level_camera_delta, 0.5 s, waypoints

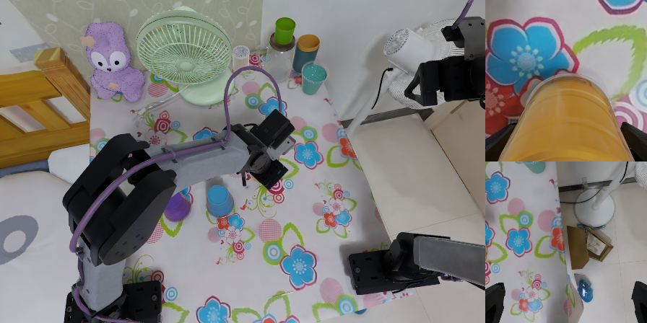R 347 400 327, -9 89 44, 99 3 13, 89. L 57 674 295, 22 94 25, 70 2 -71, 70. Camera 715, 0 91 42, 100 0 0

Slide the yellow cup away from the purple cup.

R500500500500500500499 L577502452498521501497
